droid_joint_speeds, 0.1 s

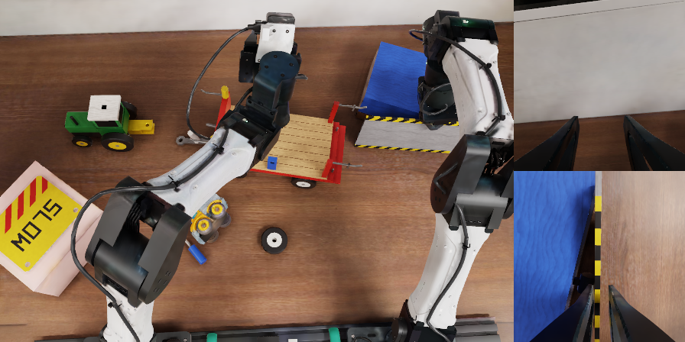R joints -7 131 121 -85 16 88, 416 -353 121, -12 -25 -96, -99 11 9, 15. L joints -36 116 84 22 -35 0, 533 -12 267, 99 0 -14, -1 -100 -9, 44. Camera 23 28 898, 36 -2 -93, -4 -100 0

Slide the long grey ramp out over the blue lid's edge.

[0.00, 0.01, 0.04, -0.05, -0.01, 0.02, 1.00, 0.00, 0.00, 0.00, 0.00, 0.00, 0.00, 0.55]
